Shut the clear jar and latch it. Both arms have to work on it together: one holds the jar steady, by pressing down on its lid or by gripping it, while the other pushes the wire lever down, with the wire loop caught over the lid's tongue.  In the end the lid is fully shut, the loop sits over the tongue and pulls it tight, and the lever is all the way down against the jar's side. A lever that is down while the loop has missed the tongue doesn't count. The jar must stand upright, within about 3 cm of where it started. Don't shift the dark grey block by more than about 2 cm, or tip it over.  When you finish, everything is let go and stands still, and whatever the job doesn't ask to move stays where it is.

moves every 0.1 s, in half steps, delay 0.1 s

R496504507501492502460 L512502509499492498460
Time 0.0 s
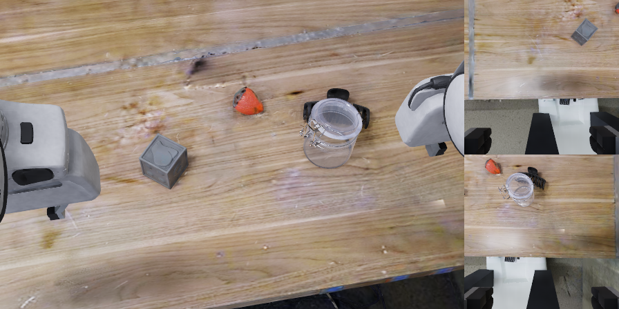C558 R566643346499600501598500519079e589558232 L443644322500600501598500518079e465558209

R492508515502484507460 L525506516498484493460
R487518528503466511460 L550512533495466488460
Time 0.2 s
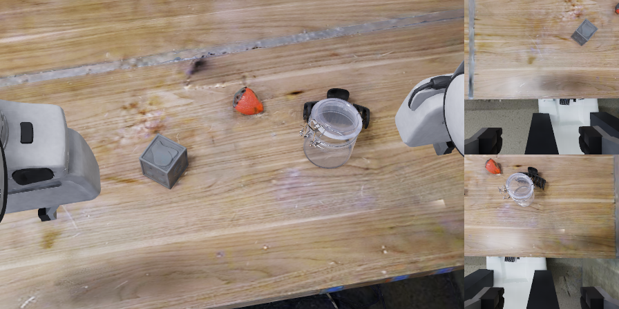C558 R566643346499600502598500520051e589558232 L444644322501600501598499519051e465558209

R480528540504454515460 L571520548494454484460
R470542555507438522482 L599530567491438479482
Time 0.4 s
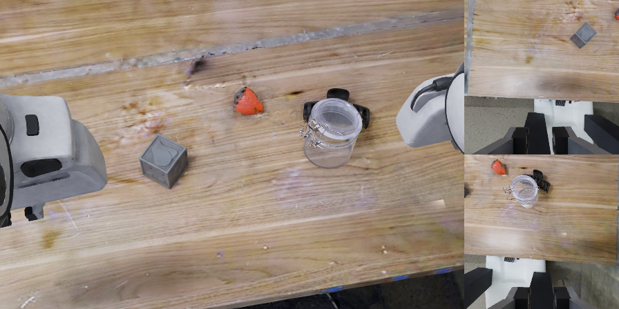C558 R565643348497600503596502528009e590558234 L447644324504600501596496527009e465558210

R464552565506426528500 L616538584488426474500
R461560577507416531500 L629548595485416470500
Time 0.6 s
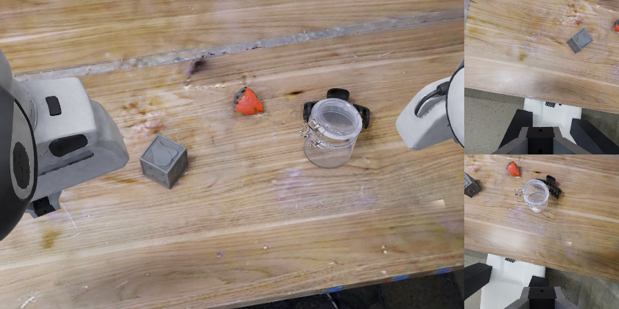C558 R563646351491600505590506543000e592557238 L453645328509600500591492541000e465556215

R459566583507410531500 L636556601483410467500
R460570589509406531500 L639562606483406467500
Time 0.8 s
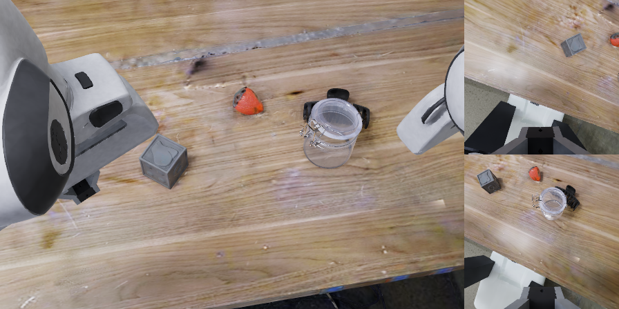C558 R561649355482598504578512561000e594555245 L463648334517599501579486560000e464554222

R459574593509406529500 L639566606483406467500
R460578595511406530500 L641572606483406467500
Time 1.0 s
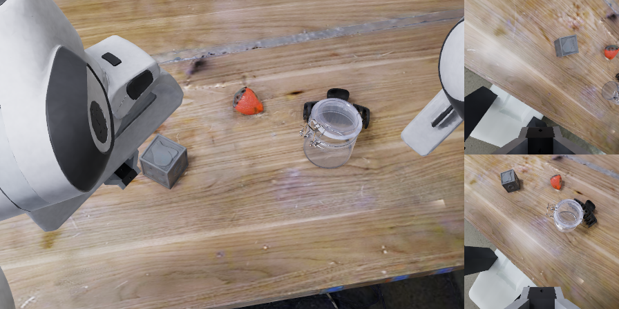C558 R558654360473596501560516578000e594553255 L473651341525597502562482577000e464552231

R462580598514406528500 L641574606482404465500
R462584598514404526500 L641580606482404465500
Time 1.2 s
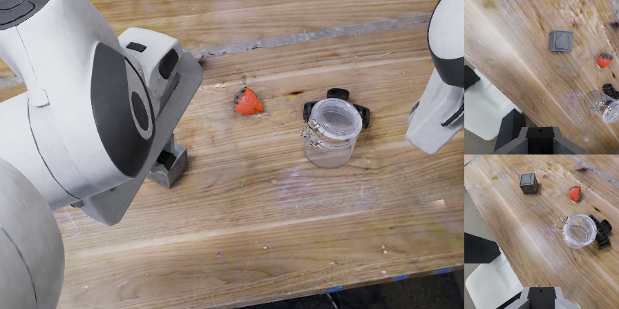C558 R555658366465593496539518590000e592552265 L484656348532594506540480589000e464552240

R462588596512402526500 L641584606482404465500
R462590596512404526500 L637588605483406467500
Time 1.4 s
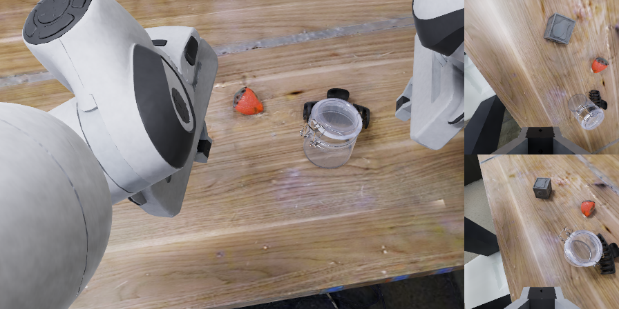C558 R552663371459591491516516597000e586552276 L494660355539591512516481597000e464552249

R465590594512408526500 L634590602483408467500
R468588589511414523500 L623588596485416470500
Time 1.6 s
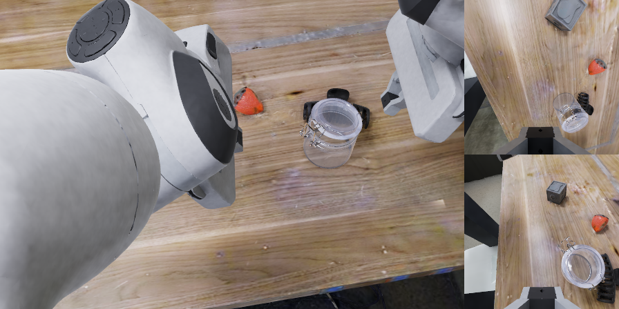C558 R549668377455588484491513599000e578555287 L504666361543589518491484598000e466554260

R472584582509422523500 L612586589486422472500
R477574570505432522500 L596578579487434476500
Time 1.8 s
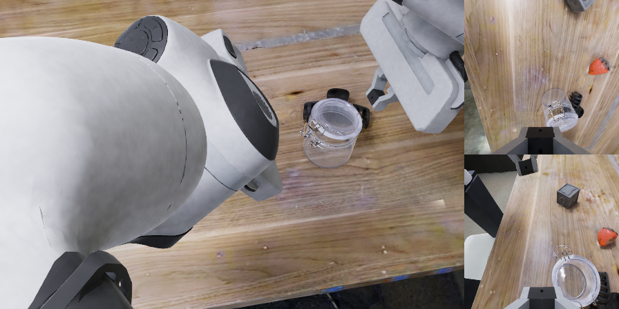C558 R547674382455586477470509595000e571559297 L513671367545586525470488595000e467557269

R479566561505442520500 L583570572489442479500
R483554552504454517500 L565556561492452484500
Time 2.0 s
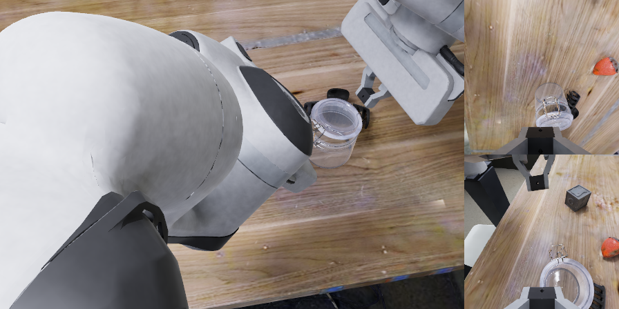C558 R546679386456585471454506588000e566563304 L519676372545584530455493589000e470561278

R484542541503464515500 L553546552493460486500
R489528528501476513500 L535532535496474491500
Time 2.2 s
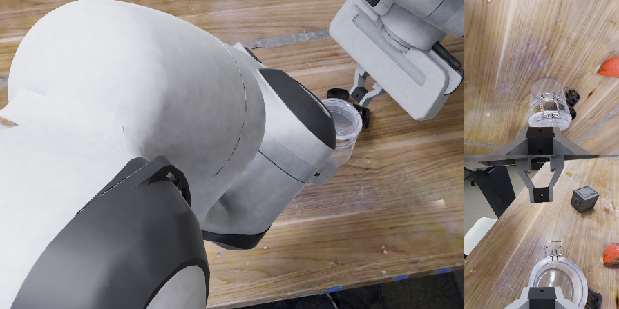C558 R545682389457584467444503583000e563567310 L524680376545583533445497583000e471565284

R491516518500486510500 L521520524497484495500
R495508511500492508500 L511512515499490498500
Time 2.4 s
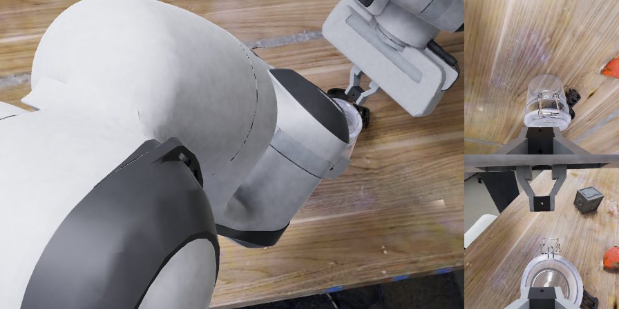C558 R544684391457583465439502579000e562570312 L526682378545582534440499580000e472567287

R496504507499496506500 L506506508500492498500
R497504505499498506500 L505504505500494500500
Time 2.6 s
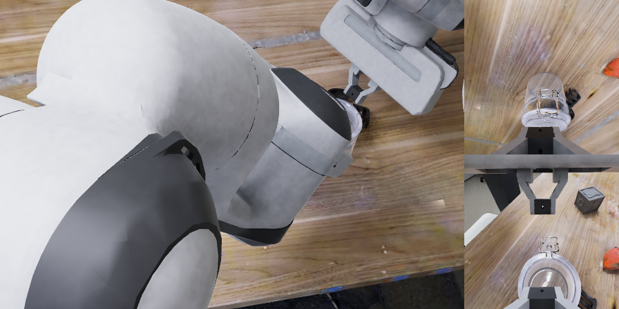C558 R544685391457583464438502578000e562570313 L527683379546582535439500579000e472568288

R497504503499498506500 L505506503
R499506504 L503506503
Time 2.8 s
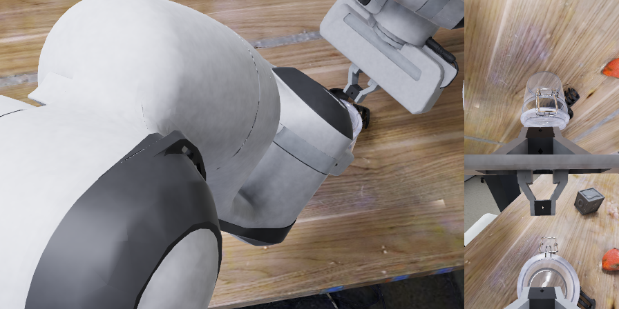C558 R543684392457583464438501578000e562571314 L527683379545582536438500579000e472568289

R500506502 L504506501
R500504502 L504504501
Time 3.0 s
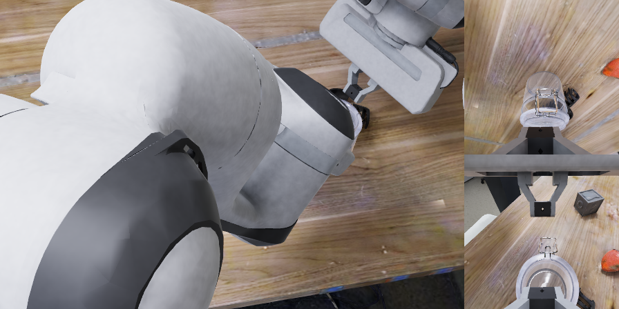C558 R543685392456582464437501578000e562571314 L527683379545582536438500578000e473568289

hold
hold
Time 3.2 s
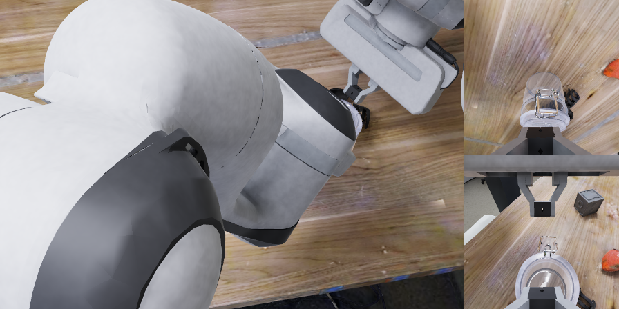C558 R544685392455582463437500578000e562571315 L527683379545582536437500578000e473569289

hold
hold
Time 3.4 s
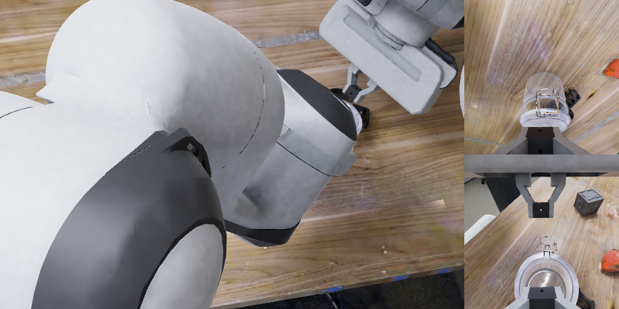C558 R543685392455582463437500578000e562571315 L528683379545582536437500578000e473569290

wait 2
R489512493500504500500 L501502506500502500500
R481524487 L503504511500504500500
R475536486500508500500 L507508520500508500500
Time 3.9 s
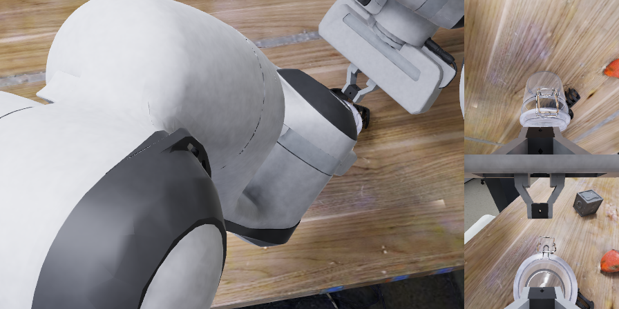C558 R543685392455581464437500578000e562572315 L528683380545582536437500578000e473569290

R475546484500510498500 L510512525500510500500
R481546485501510496500 L514518526498510500500
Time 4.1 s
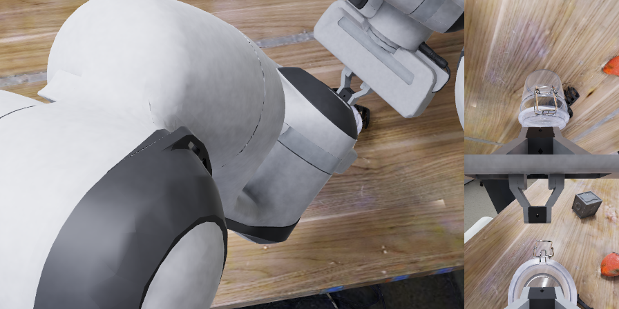C558 R540687392453581463438500579000e561572315 L528683381545582536438499578000e473569290

R489542487503510495500 L517520525498510500500
R494532490503508495500 L520524521497508497500
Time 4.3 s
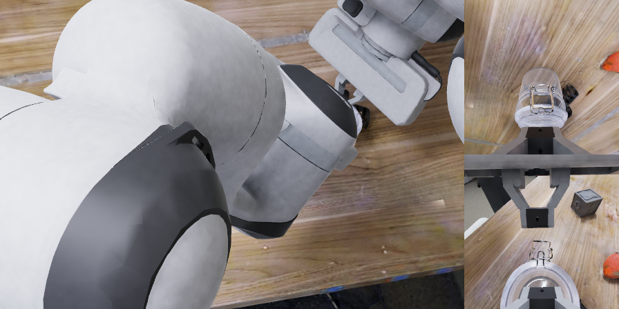C558 R539690391453580464439500580000e561573316 L529684383545582536439498579000e474571292

R499524494503506495500 L520524517497506497500
R501520494503504495500 L519526515497506497500
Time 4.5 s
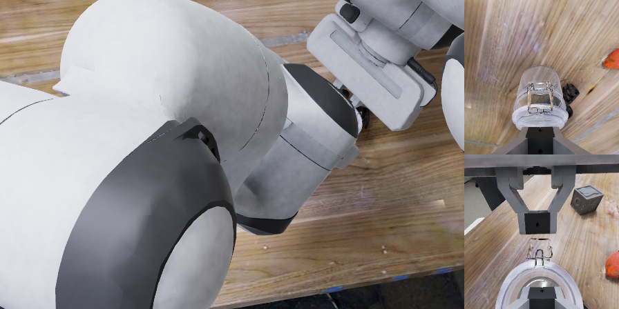C558 R538693390452580464440500580000e560574317 L530686384545582536440499580000e474572293

R501518494503504497500 L515526514
R501518494 L511528513
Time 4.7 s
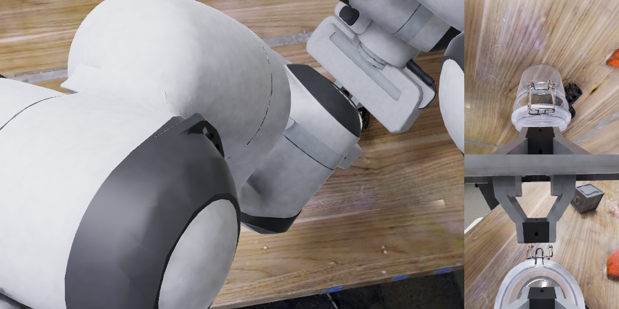C558 R538693390453581464441501581000e560574317 L532687385546582535440499580000e475573295

R502520492 L508528510
R504522493503502495500 L504526509
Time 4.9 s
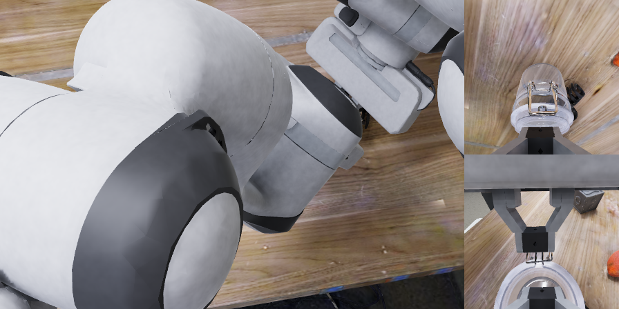C558 R538694390452580464441501581000e560575317 L532689385546582534440500580000e475575296

R506522491505502495500 L502524507
R506522491505502497500 L496516501
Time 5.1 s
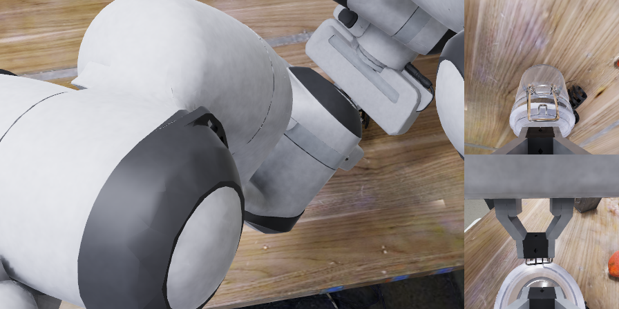C558 R538695390452580464441501581000e559575318 L533691385546582534440501580000e475576297

R506522491 L488512497
R506522491 L474506488
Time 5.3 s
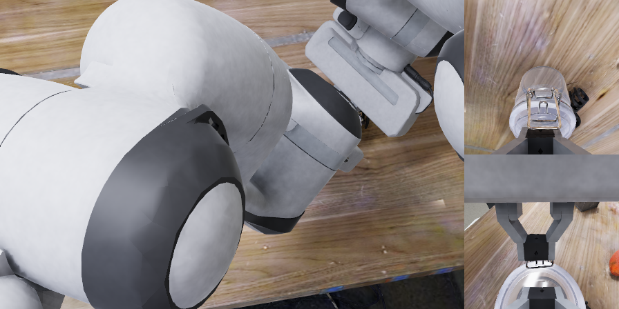C558 R538695390452581465441501581000e559575318 L533692385546582533440501580000e475577298

R507524489 L464504479
R507526489 L455514473
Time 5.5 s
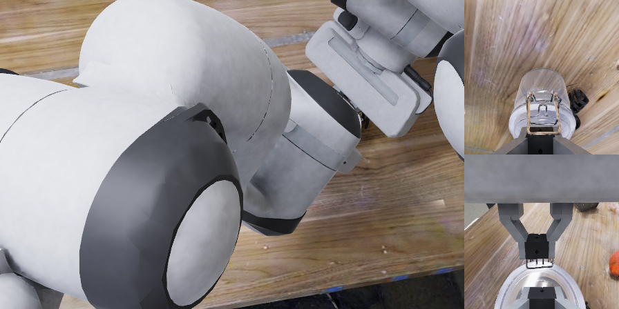C558 R538696390452580465441500581000e559575318 L532693385546582534440501580000e475577298

R507530487 L452524468
R507530487 L458536469
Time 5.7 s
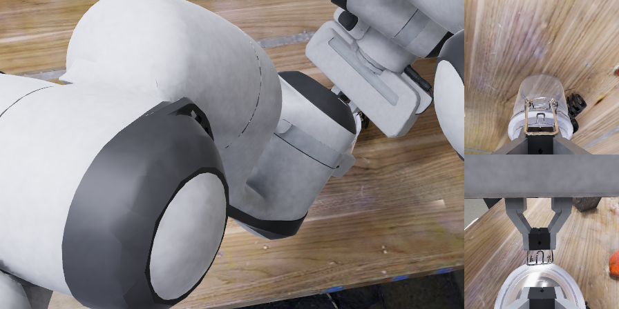C558 R538696390452580465441500581000e559575318 L529693384546582534440501580000e472577299

R507530487503500495500 L467544474
R507530487503500495500 L481552483502506500500
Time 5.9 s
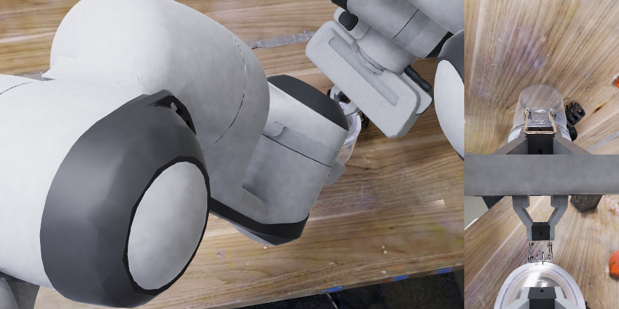C558 R538696390452580465442500581000e559575318 L526696382546582534440501580000e470577300

R507530487503500495500 L492554492
R507530487503500495500 L498542501
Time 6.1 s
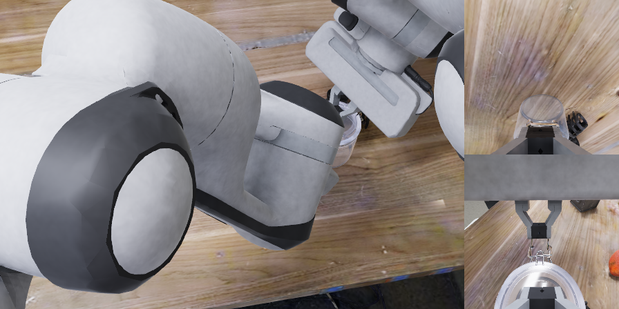C558 R538696390452580465442500581000e559575318 L525699380546582534440501580000e468579302

R507530487503500495500 L506536510
R507530487503500495500 L507532512
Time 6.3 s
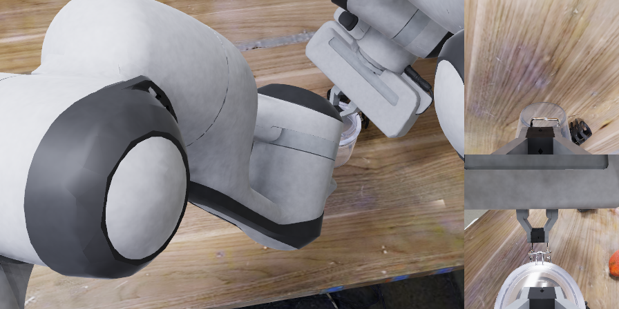C558 R538696390452580465442500581000e559575318 L525702379546582533440501580000e467581304

R507530487503500495500 L507530514
R507530487503500495500 L507528512
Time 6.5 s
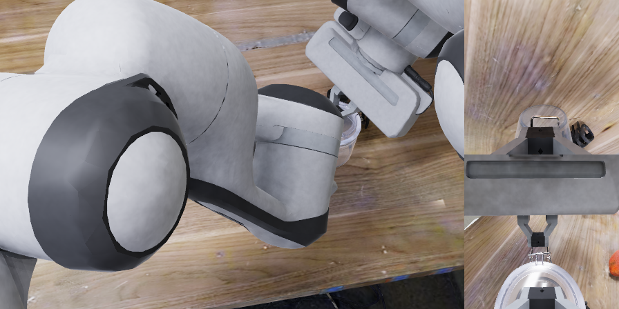C558 R538696390452580465442500581000e559575318 L525704380546582533440501580000e467583305

R507530487503500495500 L509524514
R509530488503500495500 L511522515
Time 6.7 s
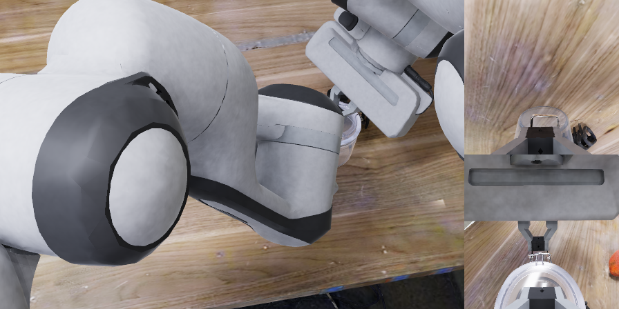C558 R538696390452580465442500581000e559575318 L526705380546582533440501580000e467585306

R507530487503500495500 L511520515
R509530488503500495500 L513518515
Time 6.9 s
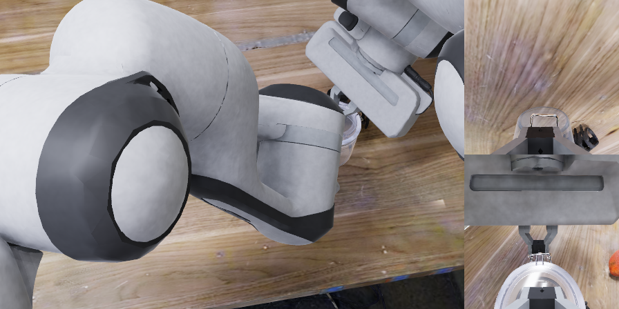C558 R538696390452580465442500581000e559575318 L527706381547582533440502580000e467586307

R507530487503500495500 L509516513
R507530487503500495500 L506512510503506503500
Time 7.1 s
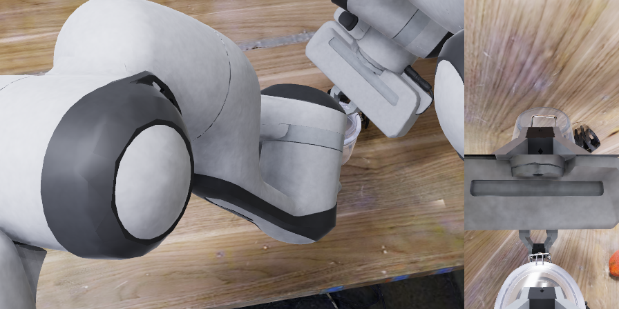C558 R538696390452580465442500581000e559575318 L528707381547582533440502580000e468587308

R507530487503500495500 L502506509503506503500
R507530487503500495500 L500502508503506503500
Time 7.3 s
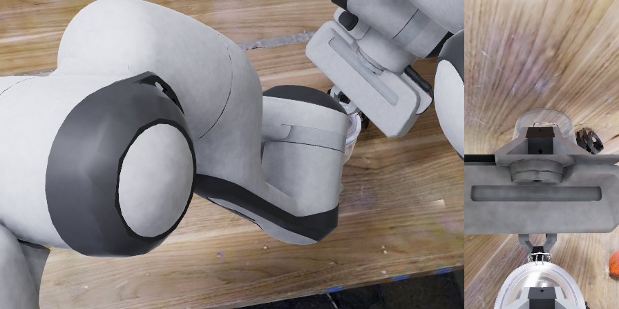C558 R538696390452580465442500581000e559575318 L528708382547582533440502580000e468588308

R507530487503500495500 L500500508
R507530487503500495500 L500500508
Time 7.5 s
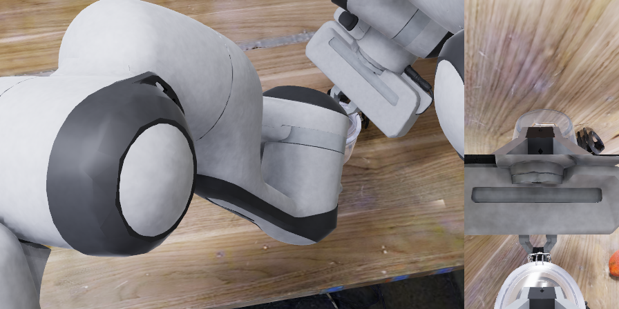C558 R538696390452580465442500581000e559575318 L528708382547582533441501581000e468588309

R507530487503500495500 L499500506
R507530487503500495500
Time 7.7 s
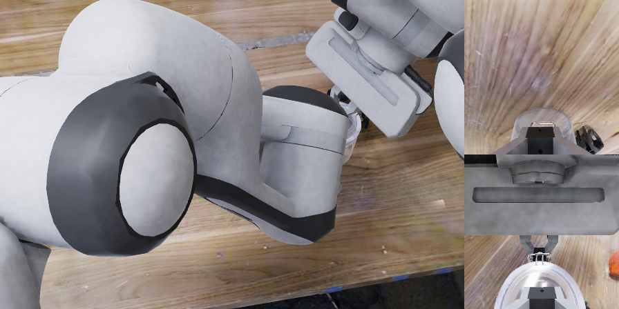C558 R538696390452580465442500581000e559575318 L528708382547582533442500581000e468588309

R507530487503500495500
R507530487503500495500
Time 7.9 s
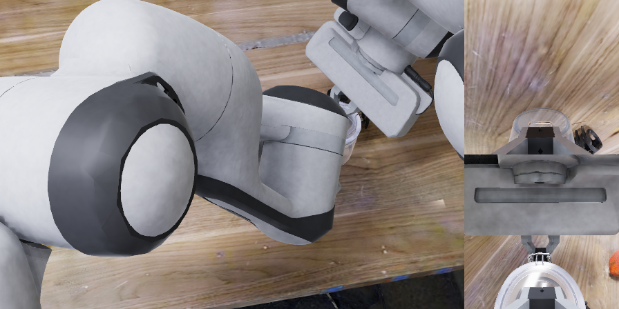C558 R538696390452580465442500581000e559575318 L528708383546582533442500581000e468588309

R507530487503500495500
R508518494503500495500 L490492491
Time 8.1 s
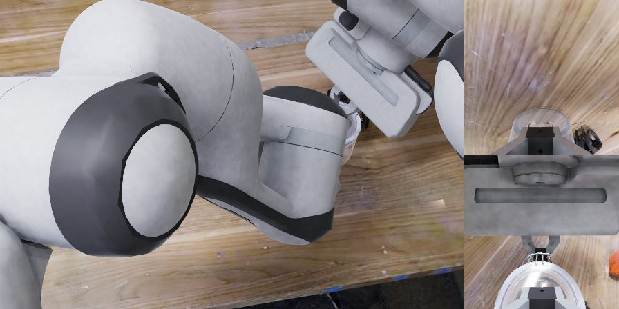C558 R538696390452580465442500581000e559575318 L528708383546582533442500581000e468588309

R506504499503500495500 L480484483
R508478502503500495500 L463454473
R508450502503500495500 L449424463
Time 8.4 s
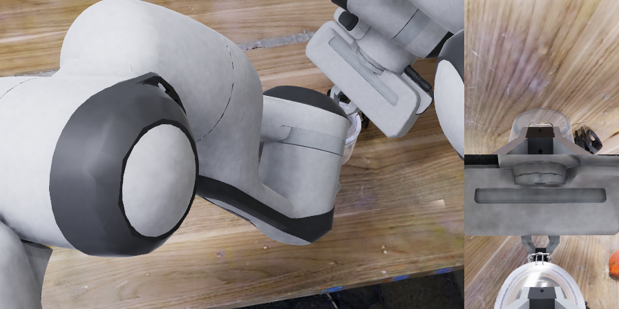C558 R538696390452580465442500581000e559575318 L528708383546582533441500581000e468588308

R518422509503500495540 L441386455500500498540
R530398513501500494540 L443358447501502496540
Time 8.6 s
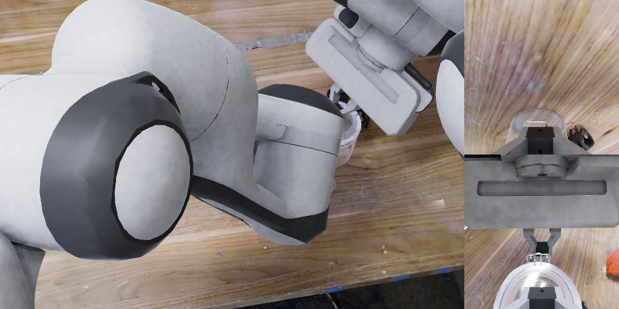C558 R538694391451580466441499581004e560574317 L525705382545582534441499580004e467585306

R543394517499502494540 L447358440499504498540
R551402519499502494540 L450368436496504499540
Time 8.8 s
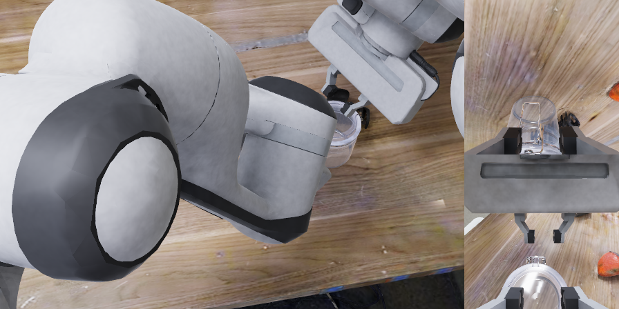C558 R539687393451581466441498581037e562572315 L522696382546582535440499580037e466578300

R545428511498502493533 L455400438496504499533
R536450505498502493520 L460428443496502501521
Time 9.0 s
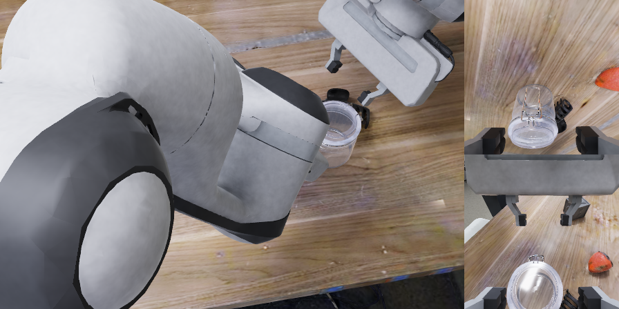C558 R542680395451581467441497581066e564570313 L520686380546581536441498580066e466570293

R521474497496500491500 L471460452
R512488493496500491500 L478482462494502501500
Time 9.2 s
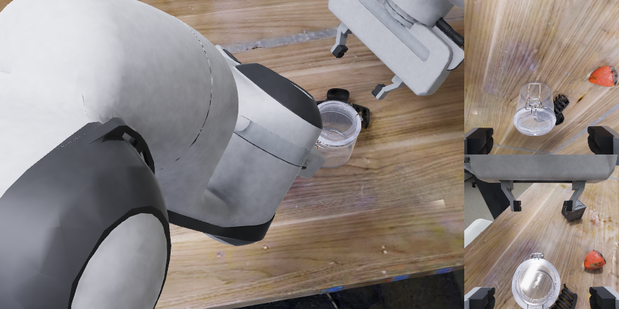C558 R544677396450581468442497581076e566569313 L518681378546581536440498580076e466566287

R508494492496500491500 L485494470494504499500
R506494491496500491500 L488498474496504499500
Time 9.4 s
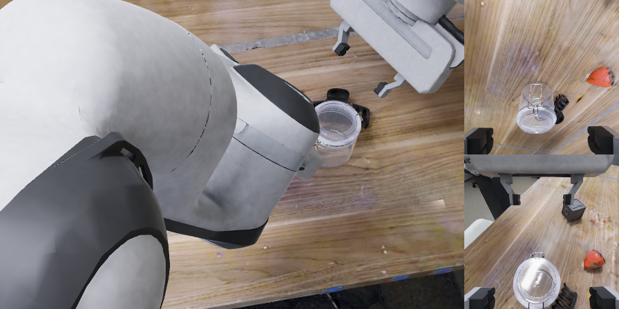C558 R545676396450581468442497581076e566569313 L517680377546582536440498580076e466564285

R506494491496500491500 L489498479
R508494492496500491500 L489496479
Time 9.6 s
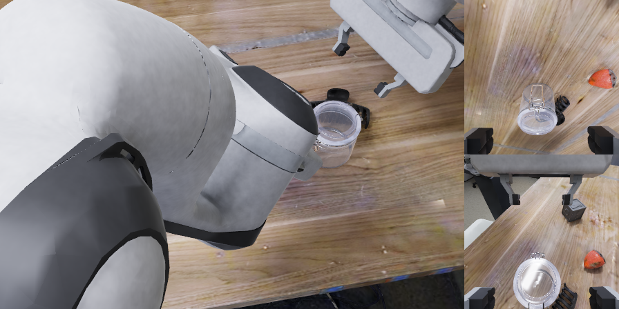C558 R545676396451581467442497581076e566569313 L517680376546582535440499580076e466564284

R506494493498500493500 L490494483
R501494494 L491494487
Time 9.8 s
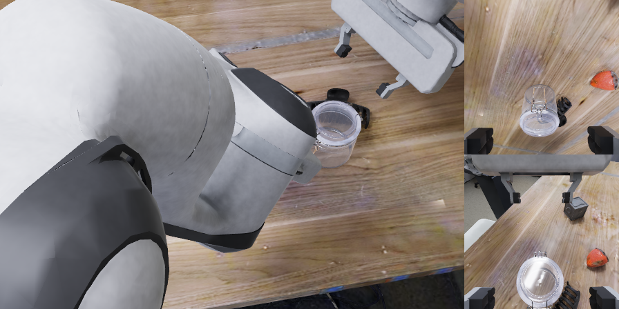C558 R546676396452581466442499581076e566569313 L517680375546582534441500581076e466564284

R499494496 L493494494
R499496498 L497496497
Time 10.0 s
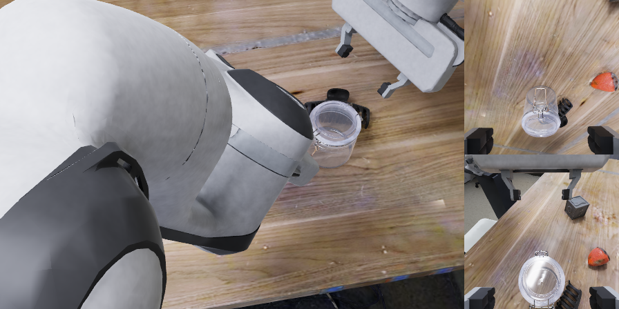C558 R546676396453582466442500581076e566568312 L516680374546582534441500581076e466563283

hold
hold
